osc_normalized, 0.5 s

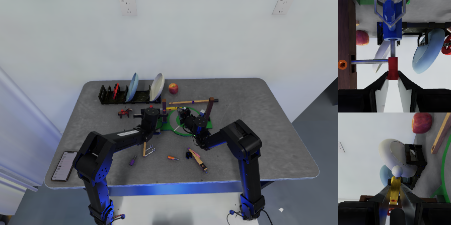R 489 -33 124, 87 50 -2, 1 -5 -100, 14. L 487 118 147, 94 2 -34, -1 100 1, 14. Camera -106 49 832, 63 -3 -78, -4 -100 1

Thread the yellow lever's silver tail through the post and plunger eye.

[0.000, 0.032, -0.002, -0.008, -0.007, 0.001, 1.00, 0.000, 0.000, 0.000, 0.001, -0.003, 0.004, 1.00]
